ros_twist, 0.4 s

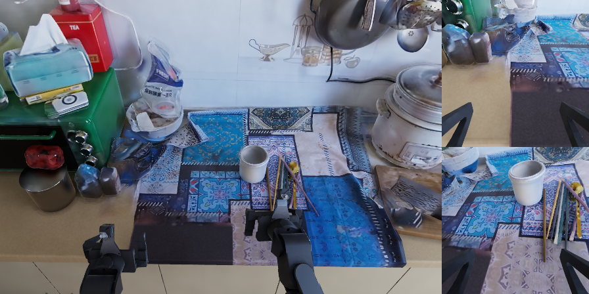R 507 -138 114, 85 23 -48, 16 -97 -18, 99. L 438 231 97, 94 -1 -35, 0 -100 2, 100. Camera -2 -21 872, 70 1 -71, 1 -100 1

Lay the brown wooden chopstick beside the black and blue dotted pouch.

right_twist: {linear: {x: 0.061, y: 0.029, z: -0.078}, angular: {x: -0.21, y: 0.78, z: 0.03}}
right_gripper: {position: 0.099}
left_twist: {linear: {x: 0.000, y: 0.000, z: 0.000}, angular: {x: 0.00, y: 0.00, z: 0.00}}
left_gripper: {position: 0.099}
